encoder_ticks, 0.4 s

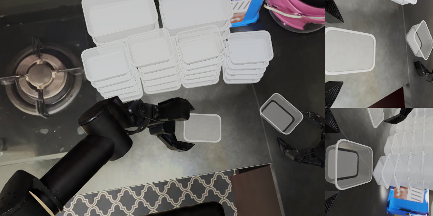R joints 5 -37 13 -36 -40 -47 54, 341 -412 9, 77 54 -36, 57 -82 0, 100. L joints -42 11 -71 -61 6 10 -49, 378 -141 2, -15 -68 -72, -98 20 1, 101. Camera 200 -12 1023, 24 -5 -97, -18 -98 0
2107,1633,2195,1634,1598,1519,2668,100,1567,2173,1241,1357,2119,2167,1490,101

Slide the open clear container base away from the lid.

2243,1555,2172,1459,1554,1552,2607,103,1558,2248,1260,1219,2141,2229,1464,103
